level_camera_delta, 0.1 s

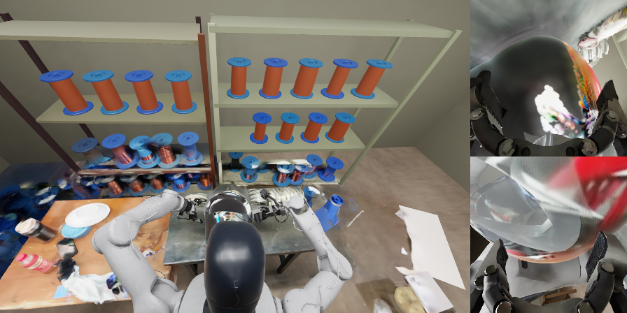R 125 931 454, -96 24 -14, 22 96 16, 101. L -159 1006 514, 67 73 13, 17 -32 93, 116. Camera 1123, 2 71 70, 100 -3 0

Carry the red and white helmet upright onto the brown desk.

R491503499500500500499 L507499500500500500499
